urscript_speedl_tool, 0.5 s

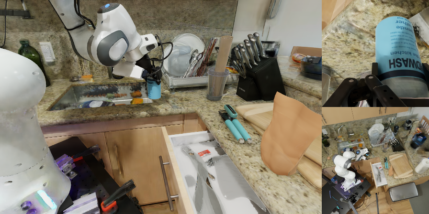R -38 232 702, 32 80 50, -84 0 55, 61. Camera 515, 0 46 89, 100 1 0

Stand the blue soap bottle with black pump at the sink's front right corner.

speedl(in_tool([0.035, 0.000, 0.046, 0.00, 0.00, 0.00]), a=5)
rq_move(193)
